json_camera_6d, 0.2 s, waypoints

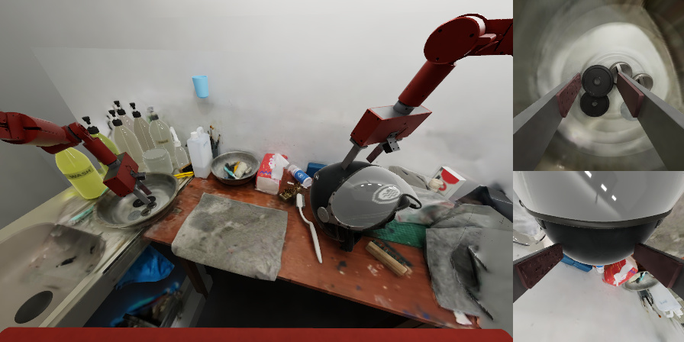R 302 -29 517, -12 63 77, -93 20 -30, 94. L -438 103 699, 23 72 65, 38 55 -74, 47. Base. Head 0 38. Camera 541, 0 -79 -61
{"right": {"position": [0.302, -0.029, 0.517], "rotation": [0.345, 0.751, -0.562, -0.931, 0.201, -0.304], "gripper": 0.094}, "left": {"position": [-0.438, 0.103, 0.699], "rotation": [0.896, -0.419, 0.147, 0.380, 0.552, -0.742], "gripper": 0.047}, "base": [0.000, 0.000, 0.000], "head": [0.000, 0.662]}

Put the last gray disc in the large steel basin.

{"right": {"position": [0.302, -0.029, 0.517], "rotation": [0.345, 0.751, -0.562, -0.931, 0.201, -0.304], "gripper": 0.094}, "left": {"position": [-0.426, 0.083, 0.681], "rotation": [0.895, -0.421, 0.147, 0.381, 0.551, -0.743], "gripper": 0.039}, "base": [0.000, 0.000, 0.000], "head": [0.000, 0.660]}
